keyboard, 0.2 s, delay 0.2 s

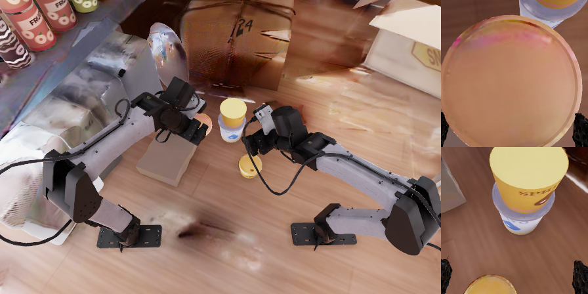R 108 718 483, -47 63 62, 80 0 61, 92. L -98 708 491, 25 89 38, 84 0 -54, 92. Camera 900, -1 86 52, 100 1 0

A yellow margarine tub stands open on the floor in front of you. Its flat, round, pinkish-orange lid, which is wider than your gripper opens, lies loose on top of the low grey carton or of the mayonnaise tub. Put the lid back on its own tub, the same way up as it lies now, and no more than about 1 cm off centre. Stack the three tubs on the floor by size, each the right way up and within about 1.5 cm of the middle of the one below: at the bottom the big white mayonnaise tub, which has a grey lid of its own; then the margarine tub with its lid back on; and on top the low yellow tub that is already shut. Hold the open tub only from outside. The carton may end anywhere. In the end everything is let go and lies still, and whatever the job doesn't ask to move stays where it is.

R> d9 f5 s17 k2 q1 l1 z2 L> d18 r11 w11 e1 x3
